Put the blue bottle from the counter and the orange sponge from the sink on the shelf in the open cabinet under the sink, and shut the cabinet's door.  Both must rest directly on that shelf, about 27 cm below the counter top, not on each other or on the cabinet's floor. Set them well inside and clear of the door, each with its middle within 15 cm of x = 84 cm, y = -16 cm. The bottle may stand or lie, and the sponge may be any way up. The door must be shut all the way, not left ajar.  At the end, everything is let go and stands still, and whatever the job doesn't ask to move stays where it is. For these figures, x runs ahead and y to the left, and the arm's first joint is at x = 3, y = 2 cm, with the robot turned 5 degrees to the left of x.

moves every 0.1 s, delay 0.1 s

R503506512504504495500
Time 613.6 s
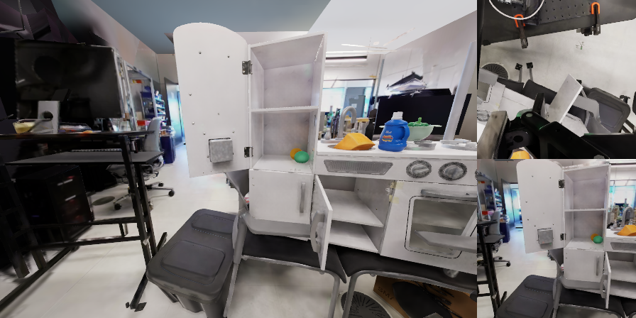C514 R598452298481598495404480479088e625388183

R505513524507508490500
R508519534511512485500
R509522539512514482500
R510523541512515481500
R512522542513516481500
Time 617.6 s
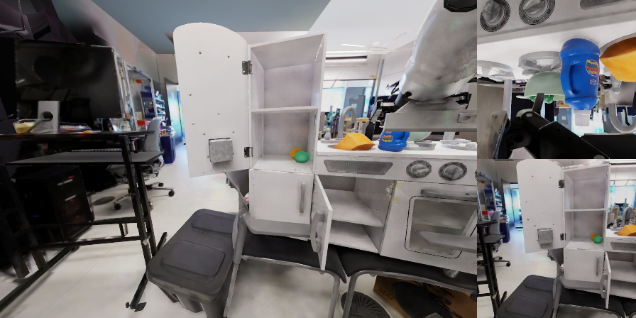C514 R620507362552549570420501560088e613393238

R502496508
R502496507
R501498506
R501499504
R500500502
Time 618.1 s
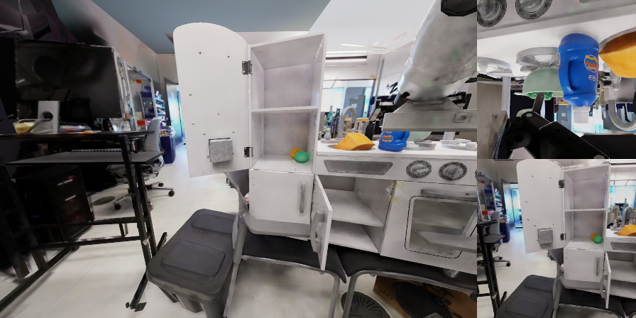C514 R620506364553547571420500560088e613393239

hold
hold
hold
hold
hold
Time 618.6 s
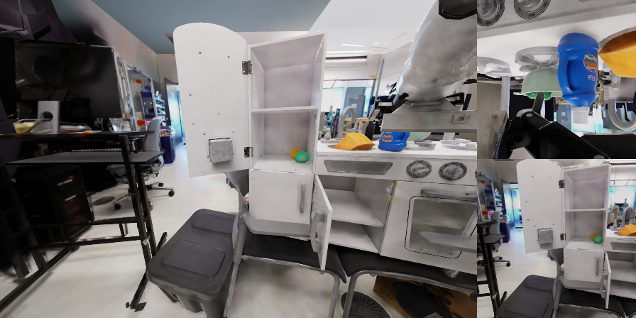C514 R620506364553547571420500559088e613394240

hold
hold
R509507509
R517515519
R521521526
R524528532
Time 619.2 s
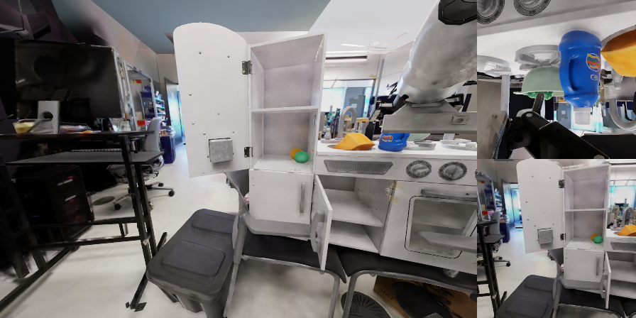C514 R623508367553546571420501560088e613395243

R523530534
R522529534
R514522526499500503500
R510518521499500503500
R508515518499499503500
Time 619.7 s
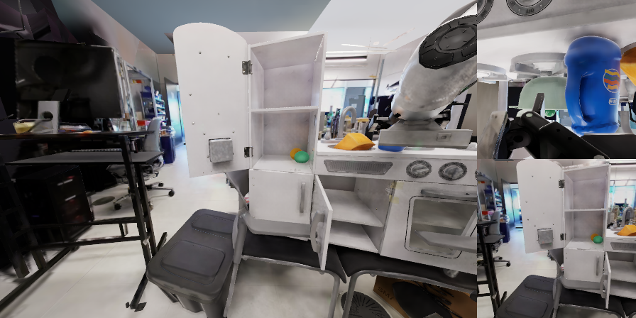C514 R631516376555545570421502561088e615402252

R505510513499499503460
R503508509498499503460
R501506506498499504460
R500504504498498503460
R500504502498498503467
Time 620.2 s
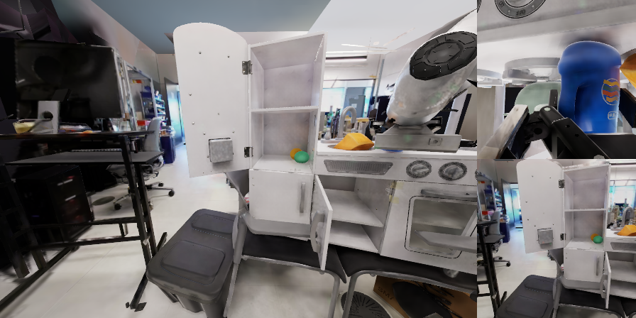C514 R632517379555545571421501561053e616404255

R501504501498499503477
R498491497498499503483
R495479493498499502483
R494479492499499501484
R495480491
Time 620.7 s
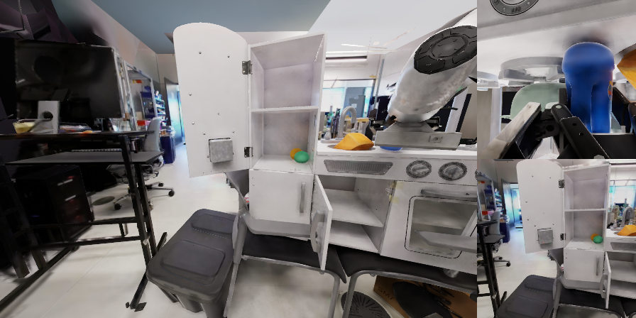C514 R632516380552547571420499559047e616404255

R497486489
R498491488
R499494487
R499494487
R499494489
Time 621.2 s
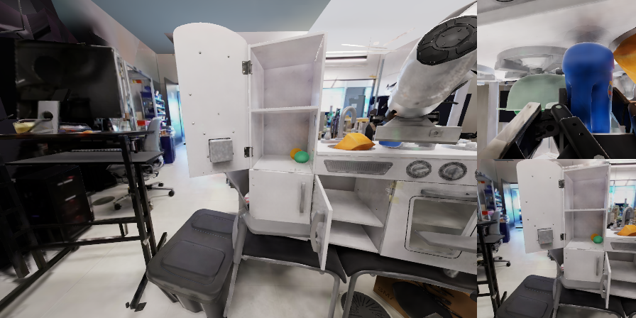C514 R631514380552547572419499559047e616402253

R500494492
R501495495
R501498498
hold
R501502501
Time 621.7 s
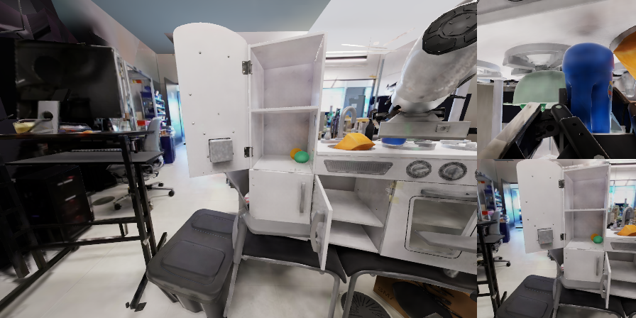C514 R631512377552547571420499559047e616400251

R501501502
R501501502
R500501502
R500501502
R500502502
R500502502
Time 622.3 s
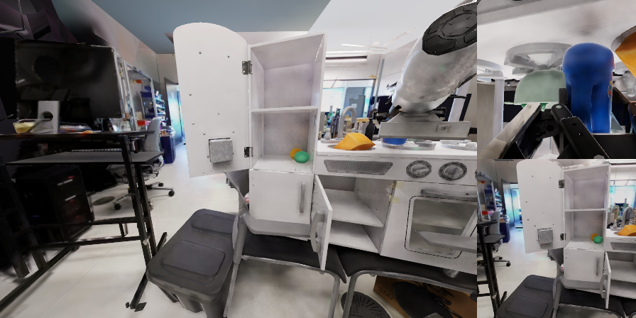C514 R631511377553547571420500560047e616400250

R500502502
R500502502
R499502502
R499502502
R499501502
R499500503
R500500503
R500499503
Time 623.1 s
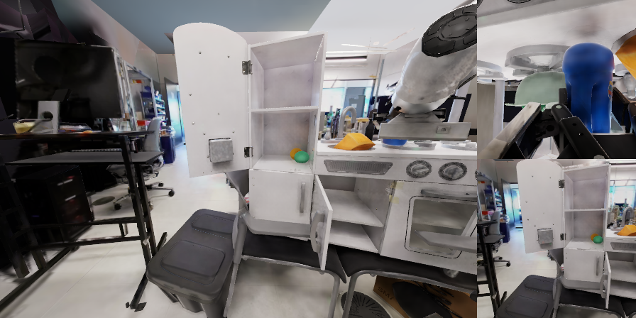C514 R631512377553547571420500560047e616400251

R491499490497502501490
R482500478493503501490
R473499466490504502490
R478496469492502500490
R478495463492502500490
R480496457491502500490
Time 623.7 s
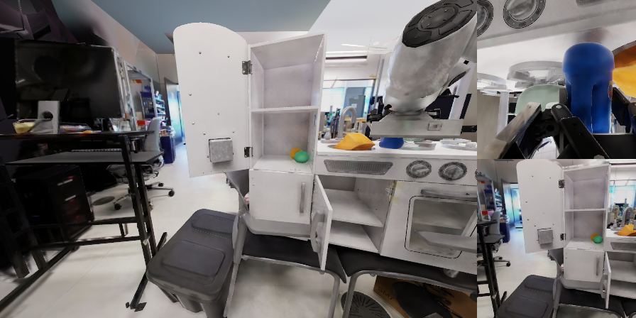C514 R623514372554555564422502563047e614399249

R478499452489503500490
R478509454490502499490
R480518458491502499490
R483527463493501498490
R490535473494500498490
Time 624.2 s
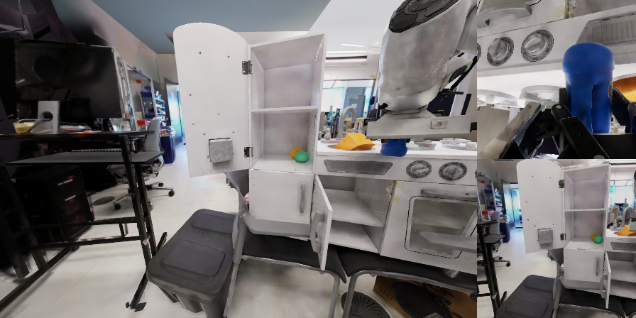C514 R615520359555563555424509565047e611398247

R494542483496500498490
R497547491
R498550497500499498490
R498550504501498498490
R498549509502497498490
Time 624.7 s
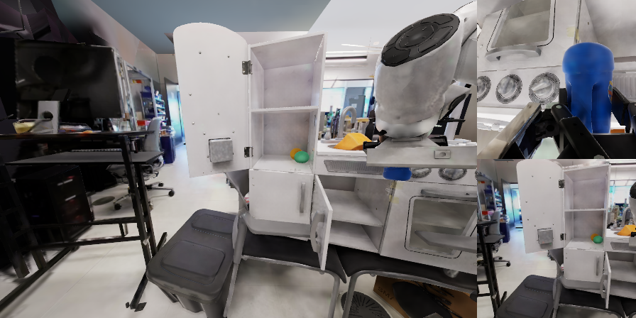C514 R613537353556565551425514564047e610403254

R499534510503498498490
R499534511503497498490
R498536511503497498490
R498541511503497498490
R499532509503497498490
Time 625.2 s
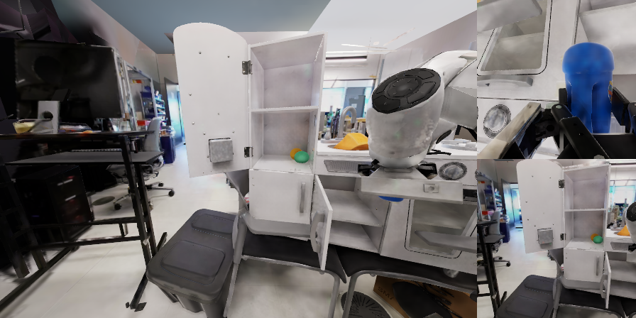C514 R612552354556565552424515563047e608412263

R499535509503497498490
R499537510503497498490
R498542511503497497490
R499533510503497498490
R500535515504496498490
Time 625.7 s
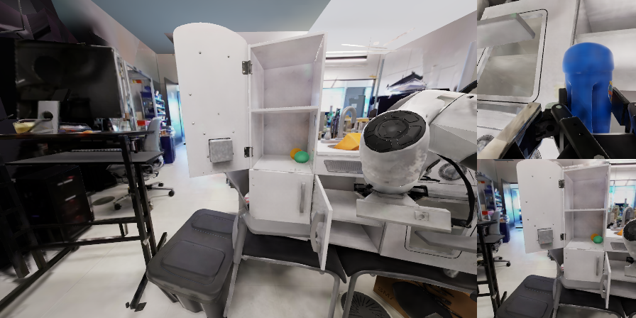C514 R611566355556564552424516562047e607422271

R501536520506496497490
R503538523507496497490
R507533533509496497490
R510526543512495497490
R512518551514495496490
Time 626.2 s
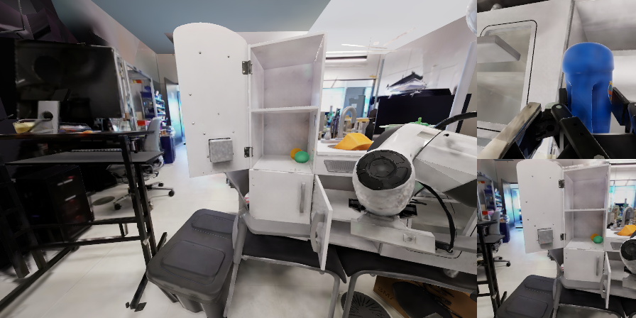C514 R613578361557559557423515562047e605435277

R514511555514495497490
R514507556514496498490
R513505556513496499490e507535511
R509503542510497499490e509526508
R509503538507498501490
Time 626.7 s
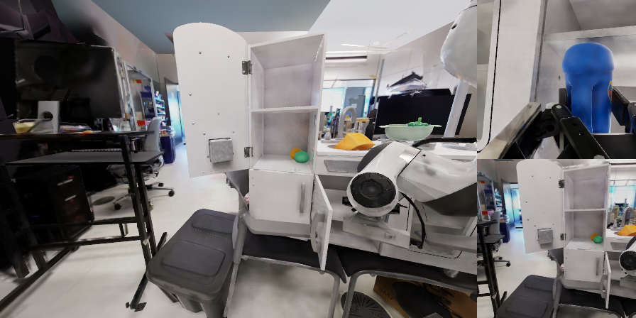C514 R619581378557549566422508562047e606446282

R509504535505499503490
R509503534504499503490
R507503532503498503490
R505505528502498503490
R502505524501497502490
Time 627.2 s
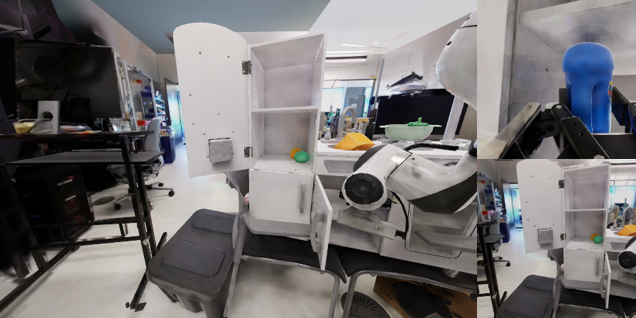C514 R623581388558546567424503565047e609453283

R501507520500497502490e514516503
R499509516500496502490e513515503
R499510514500496502490
R501510513500496501490
R500509513500496501490
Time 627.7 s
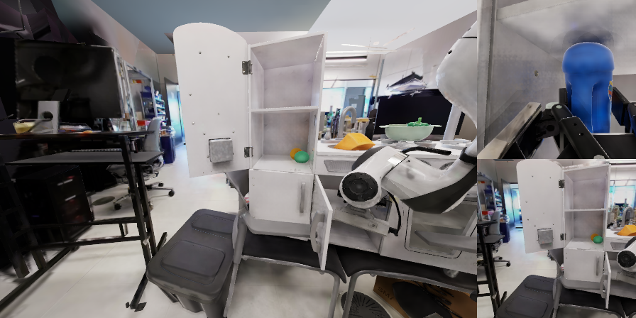C514 R625583392558547567424500565046e611457284

R498508512500496500490
R496506510499496500490
R496505508499496500490
R496505506499496501490
R496505504499496501490
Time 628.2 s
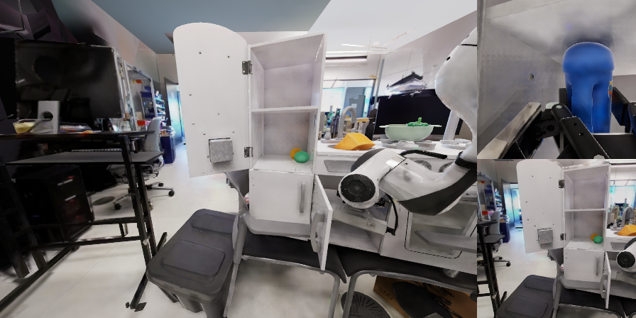C514 R625583394558546567424500566046e612459284

R496505503498496501490
R496505503498496501490
R497505502499497501490
R498505500
R498505499
